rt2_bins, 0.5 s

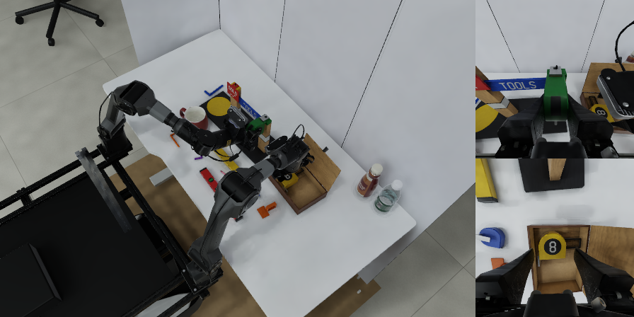R 405 -214 71, 12 14 -98, 99 -3 11, 72. L 371 -57 170, 91 1 -41, 1 -100 0, 30. Camera -151 -672 1291, 31 42 -85, 81 -59 0

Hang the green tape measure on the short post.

0 128 128 128 128 128 128 71 128 128 128 128 128 128 255
